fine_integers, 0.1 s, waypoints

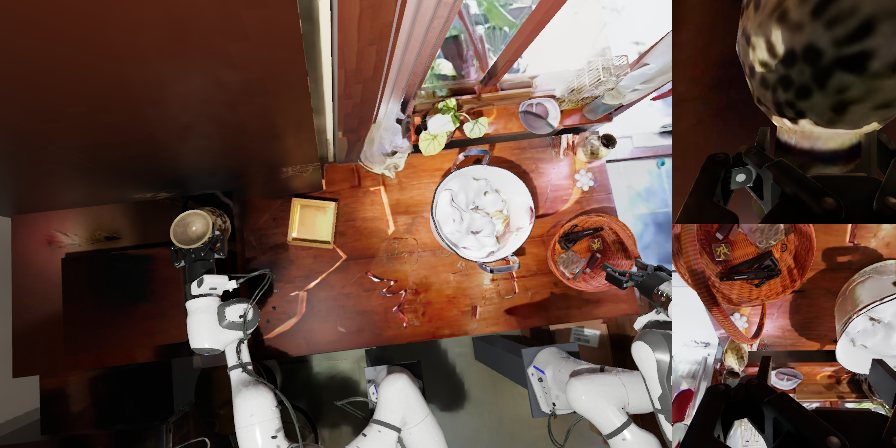R 346 -333 225, 47 3 -88, 1 100 4, 89. L 585 810 216, 96 10 -27, -10 100 1, 88. Camera 398 443 1401, 13 -2 -99, -12 -99 0
34600,-33253,22540,199,26493,475,8880,58456,81025,21625,-841,18469,752,8849

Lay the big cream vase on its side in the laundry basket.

34600,-33253,22541,198,26493,474,8880,59387,81373,21424,-966,18481,730,8846
